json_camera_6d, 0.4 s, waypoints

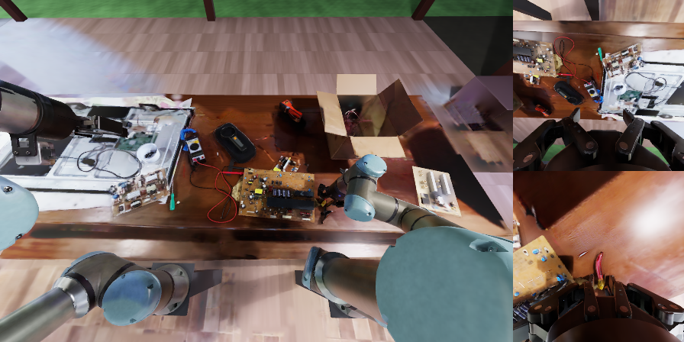R 309 139 785, -11 50 86, 84 51 -19, 35. L -385 -97 454, 1 0 100, -100 1 1, 88. Camera 775, -1 -48 -88
{"right": {"position": [0.309, 0.139, 0.785], "rotation": [0.534, -0.699, 0.476, 0.838, 0.512, -0.189], "gripper": 0.035}, "left": {"position": [-0.385, -0.097, 0.454], "rotation": [0.012, 1.000, -0.002, -1.000, 0.012, 0.009], "gripper": 0.088}}

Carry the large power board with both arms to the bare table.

{"right": {"position": [0.308, 0.116, 0.746], "rotation": [0.534, -0.697, 0.477, 0.836, 0.519, -0.178], "gripper": 0.035}, "left": {"position": [-0.385, -0.097, 0.454], "rotation": [0.012, 1.000, -0.002, -1.000, 0.012, 0.009], "gripper": 0.088}}
